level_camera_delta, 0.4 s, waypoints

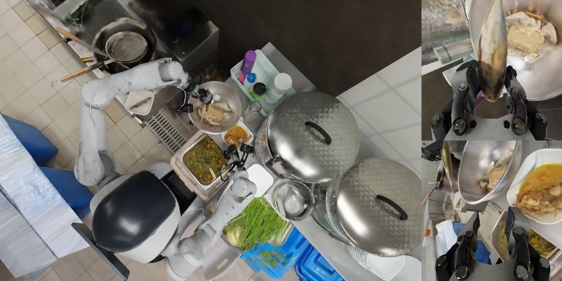R 93 1196 138, -27 44 86, 71 69 -13, 44. L -14 1148 362, 63 71 -32, -66 70 27, 41. Camera 1348, 1 99 14, 100 -1 0

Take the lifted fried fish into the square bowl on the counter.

R431436615496485512499 L500500500500500500496
